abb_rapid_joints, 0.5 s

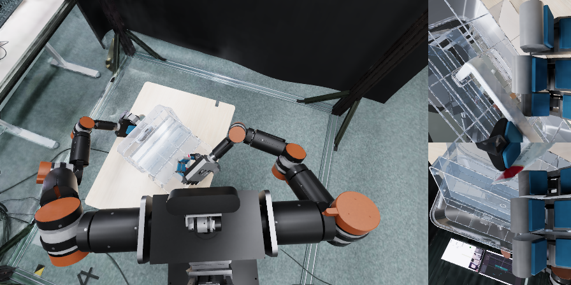R joints 162 -110 14 50 -60 65 -148, 296 94 216, 79 53 -29, 53 -84 -10, 0, tips -98 -72 131, -85 -90 120, -50 -86 90, -26 -102 85. L joints -132 -60 -67 40 -83 -78 154, 471 301 128, -69 -66 29, -12 -29 -95, 0, tips -101 75 129, -86 94 121, -47 85 85, -23 101 74. Camera -9 -26 1222, 35 -1 -94, -4 -100 -1
T_ROB_R: MoveAbsJ [162.0,-110.4,14.4,50.0,-59.6,65.2,-148.3], vmax, fine, tool0;
T_ROB_R: g_MoveTo 0.0;
T_ROB_R: Set_thumb [-98.3,-72.2,131.1];
T_ROB_R: Set_index [-85.2,-89.9,119.9];
T_ROB_R: Set_middle [-49.7,-86.4,89.8];
T_ROB_R: Set_ring [-25.8,-102.2,85.1];
T_ROB_L: MoveAbsJ [-131.8,-59.9,-67.1,40.2,-82.7,-78.2,154.0], vmax, fine, tool0;
T_ROB_L: g_MoveTo 0.0;
T_ROB_L: Set_thumb [-100.6,74.9,129.1];
T_ROB_L: Set_index [-86.2,94.4,120.9];
T_ROB_L: Set_middle [-47.4,85.4,85.4];
T_ROB_L: Set_ring [-23.3,100.6,74.4];

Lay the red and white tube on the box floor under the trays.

T_ROB_R: MoveAbsJ [158.6,-109.3,13.2,50.3,-60.9,63.9,-150.4], vmax, fine, tool0;
T_ROB_R: Set_thumb [-98.9,-71.7,131.4];
T_ROB_R: Set_index [-85.6,-90.5,120.4];
T_ROB_R: Set_middle [-49.7,-86.6,90.2];
T_ROB_R: Set_ring [-25.8,-102.3,85.3];
T_ROB_L: Set_thumb [-100.7,74.8,129.2];
T_ROB_L: Set_index [-86.0,94.1,120.6];
T_ROB_L: Set_ring [-23.3,100.6,74.3];
